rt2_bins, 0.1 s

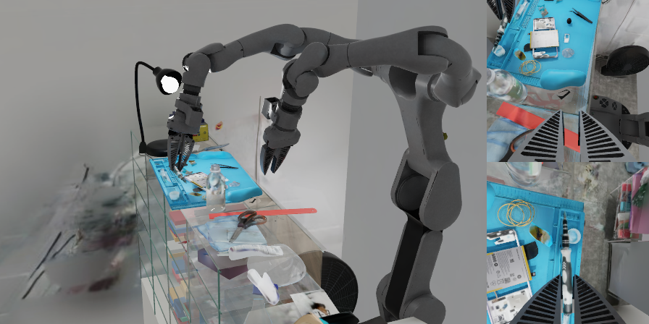R 730 -212 73, 27 11 -96, 96 2 28, 16. L 511 30 123, 6 -42 -91, -99 -15 0, 23. Camera 1191 1560 768, -34 -87 -35, -93 36 0

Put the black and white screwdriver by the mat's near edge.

0 128 128 128 128 128 128 236 128 130 129 128 128 128 204
